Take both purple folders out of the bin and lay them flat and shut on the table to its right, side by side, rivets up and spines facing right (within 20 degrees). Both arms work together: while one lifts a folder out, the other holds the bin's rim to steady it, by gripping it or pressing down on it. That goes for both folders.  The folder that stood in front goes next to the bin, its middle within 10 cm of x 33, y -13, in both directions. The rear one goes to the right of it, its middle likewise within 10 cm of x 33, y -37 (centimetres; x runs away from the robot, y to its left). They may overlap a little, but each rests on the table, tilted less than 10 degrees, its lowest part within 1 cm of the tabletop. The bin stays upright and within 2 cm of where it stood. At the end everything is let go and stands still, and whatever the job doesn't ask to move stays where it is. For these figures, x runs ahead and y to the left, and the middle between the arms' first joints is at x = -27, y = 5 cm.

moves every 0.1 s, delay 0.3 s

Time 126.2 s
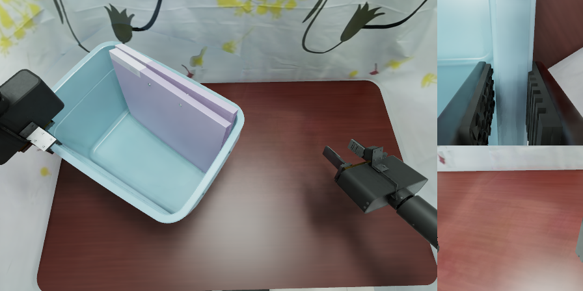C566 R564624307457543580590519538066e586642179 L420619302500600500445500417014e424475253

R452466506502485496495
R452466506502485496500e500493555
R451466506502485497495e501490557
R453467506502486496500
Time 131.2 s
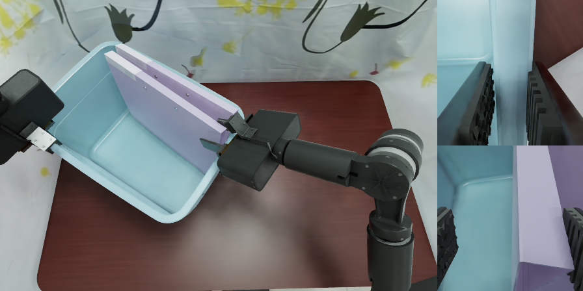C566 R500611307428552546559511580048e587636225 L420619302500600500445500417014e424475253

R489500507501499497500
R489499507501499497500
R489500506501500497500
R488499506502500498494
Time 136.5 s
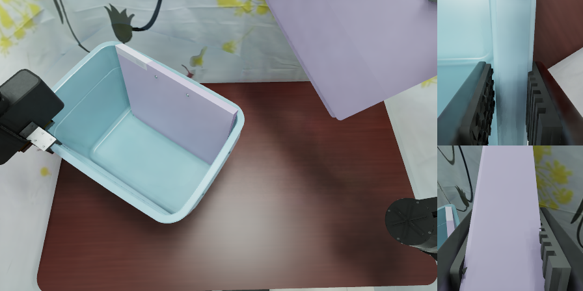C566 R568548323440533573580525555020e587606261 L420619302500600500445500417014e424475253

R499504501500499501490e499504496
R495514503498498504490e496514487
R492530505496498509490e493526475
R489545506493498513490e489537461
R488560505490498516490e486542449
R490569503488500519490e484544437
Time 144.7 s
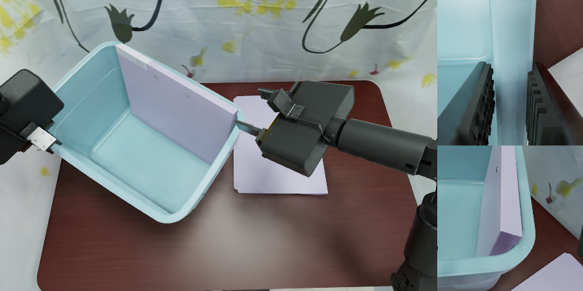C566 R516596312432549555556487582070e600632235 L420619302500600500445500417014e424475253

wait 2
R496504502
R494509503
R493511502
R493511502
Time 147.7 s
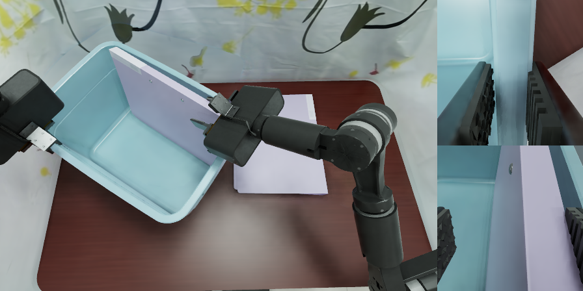C566 R495613320432553550556494582049e587631235 L420619302500600500445500417014e424475253

R488499505497500499495e500490516
R489499506498500498500
R493502504499500500495
R497506501
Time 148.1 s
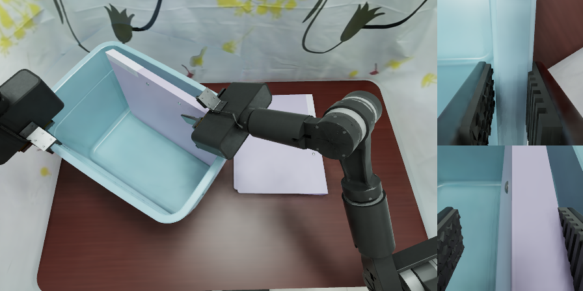C566 R489613322433557548557498582042e584627239 L420619302500600500445500417014e424475253

R500510500500500500495e509502502
R501511499e511501503
R502507501500500499464
R501502501500500500465
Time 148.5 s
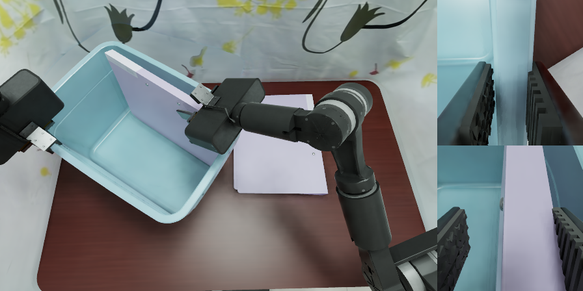C566 R487614322432557547556498583036e584626241 L420619302500600500445500417014e424475253

R500501500500500500480
R500501500500500500481
R500500500500500500481
R500500500500500499481
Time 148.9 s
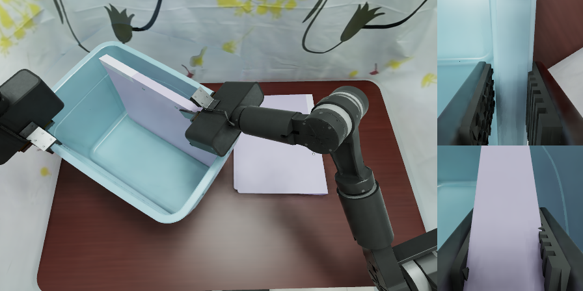C566 R487615323432556547556498583020e586627241 L420619302500600500445500417014e424475253

R501490501
R501478501499500501490
R501461503
R502449504
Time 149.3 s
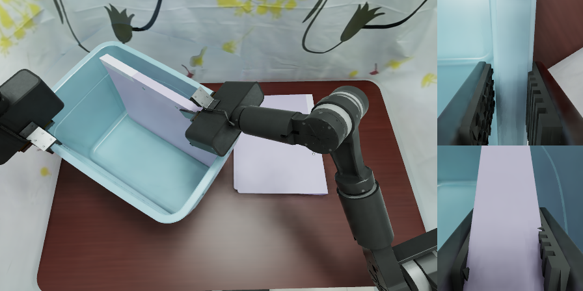C566 R488614322433558546556499583019e586624244 L420619302500600500445500417014e424475253

R504443502501500503490
R507443499502500504490
R510445497503500505490e503482519
R512445495504499506490e504484517
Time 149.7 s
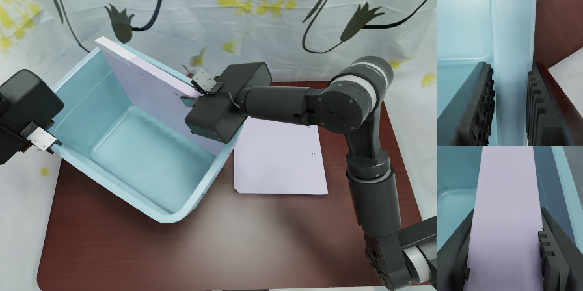C566 R490596323432557546556501583019e584618251 L420619302500600500445500417014e424475253

R514447495505500506490
R513446495504500506490
R513446494504500506490
R513446494504500507490
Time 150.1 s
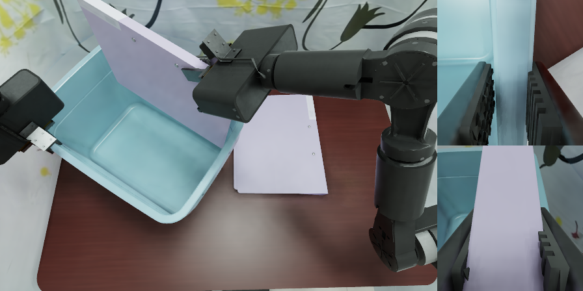C566 R494574320427549548556502583019e583611257 L420619302500600500445500417014e424475253

R513447494504500507490
R513446494504500506490
R510456495504500505490
R507466496503500504490
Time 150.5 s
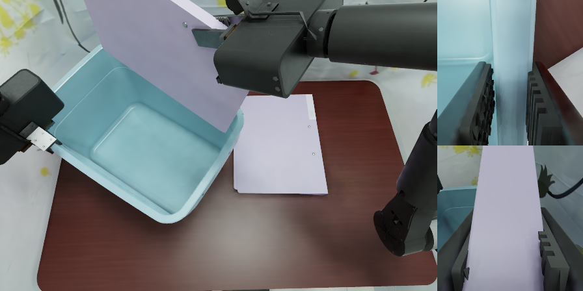C566 R500553318423540550556503583019e583604263 L420619302500600500445500417014e424475253

R504483498
R501494499e495497500
Re495500498
hold
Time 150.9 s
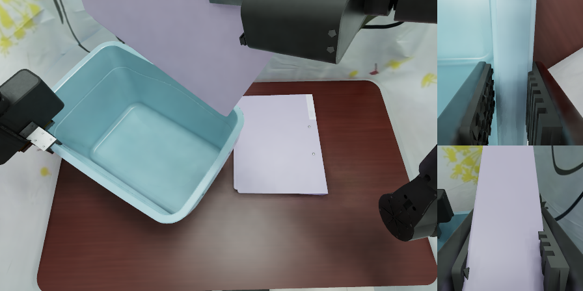C566 R503542317421535551555503583019e582599266 L420619302500600500445500417014e424475253

hold
hold
R503499501e499500499
R509499503498501503490e499503497
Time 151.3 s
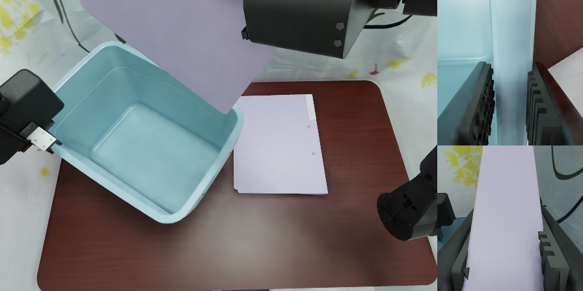C566 R502541317421535551555503583019e581599266 L420619302500600500445500417014e424475253

R517498507496502506490e498508494
R527500510494502509490e497511490
R537503513492503511490e496515487
R547508516490505513490e496517484
R555514518489506515490e495519481
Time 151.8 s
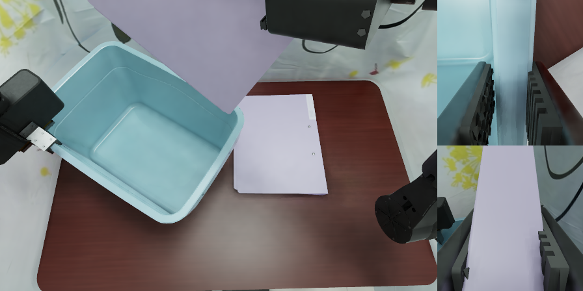C566 R512541320420530551557514581019e580602263 L420619302500600500445500417014e424475253

R563522519488507516490e495521479
R570532519487508517490e496522477
R575542516487510517490e497523475
R579552512486511517490e498523473
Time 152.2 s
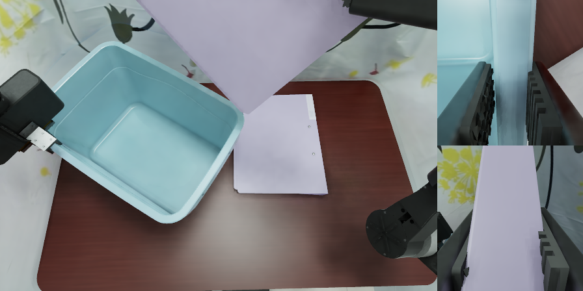C566 R536547328419521554558538572019e579610255 L420619302500600500445500417014e424475253

R581561506485512517490e498522472
R582569499485513516490e499521472
R579574490485513515490e500521471
R574576482485514514490e500520471
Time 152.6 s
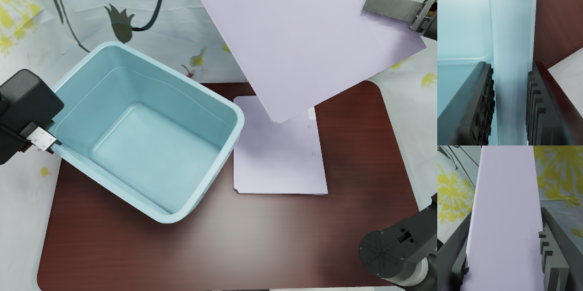C566 R568569332424514564556564552019e578618245 L420619302500600500445500417014e424475253

R568575475486514512490e500518471
R561572470487513510490e501516473
R553566467488512508490e501514476
R543557467490510507490e501512478
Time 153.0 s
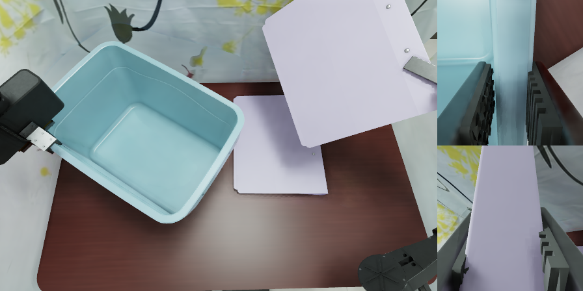C566 R596595326434514574551581530019e578625235 L420619302500600500445500417014e424475253

R534546470492508506490e501509482
R524533476494506504490e501507487
R514519486496504502490e500504492
R504508494e499501496
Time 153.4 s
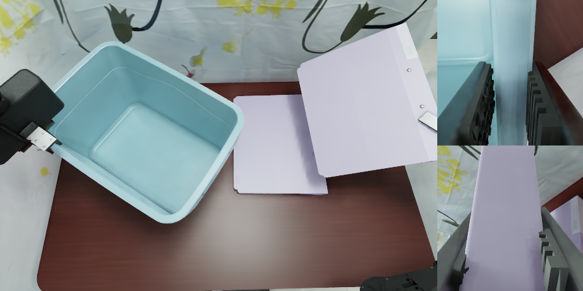C566 R615619314444520580545588510019e579630227 L420619302500600500445500417014e424475253

R500502498
hold
hold
hold
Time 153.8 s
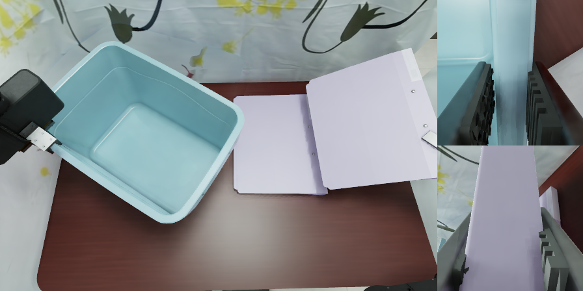C566 R618623310446521582544589506019e579631224 L420619302500600500445500417014e424475253

hold
R500506500
R500512500
R500514500498500500490
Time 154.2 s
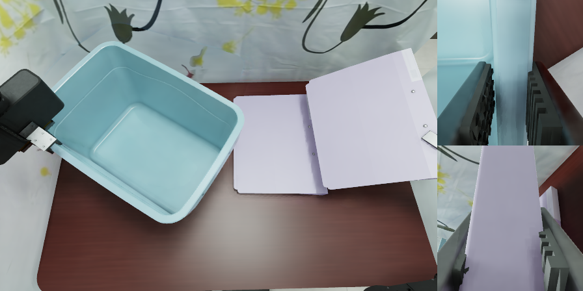C566 R618624310446521582545589506019e579631223 L420619302500600500445500417014e424475253

R500514500e508510481
R500514500498500500490e509512478 Le490499501
R499518497 Le488498501
R502514499498500500490
